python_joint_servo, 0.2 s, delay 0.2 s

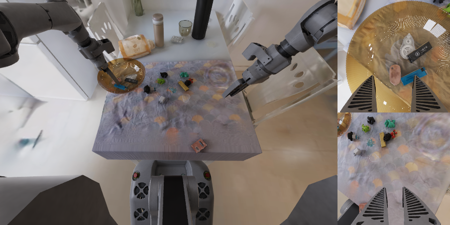R joints 20 -76 -72 -104 112 -79 -9, 435 -253 141, 3 34 -94, 40 -86 -31, 43. L joints -31 41 102 -52 -39 42 -54, 632 349 44, 11 -13 -99, -76 -65 0, 100. Base. Head 0 60. Camera 50 26 633, 51 -1 -86, 0 -100 0
right.servo_j([0.351, -1.331, -1.251, -1.808, 1.951, -1.386, -0.157])
right.gripper.move(0.043)
left.servo_j([-0.538, 0.724, 1.781, -0.903, -0.680, 0.735, -0.935])
left.gripper.move(0.100)
base.move(0.000, 0.000, 0.000)
head.move(0.000, 1.043)

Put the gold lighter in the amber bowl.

right.gripper.move(0.044)
left.servo_j([-0.552, 0.739, 1.779, -0.953, -0.686, 0.769, -0.926])
left.gripper.move(0.101)
